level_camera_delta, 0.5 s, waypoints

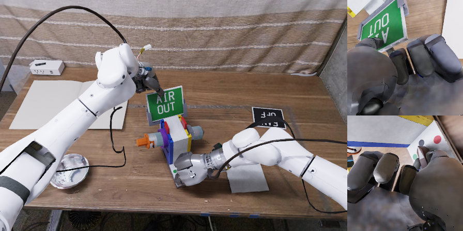R 51 786 435, -12 86 49, 97 -1 24, 12, tips -11 -156 231, -8 -172 230, 4 -138 136, 28 -137 128, 36 -151 114. L -34 607 634, 40 89 -21, -37 37 85, 3, tips -48 161 215, -47 170 216, -24 140 124, -1 144 121, 16 150 113. Camera 824, 1 75 66, 100 -1 0

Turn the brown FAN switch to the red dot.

R498502499495538500488m500500500 L500493504501500500497i500500500l500500500
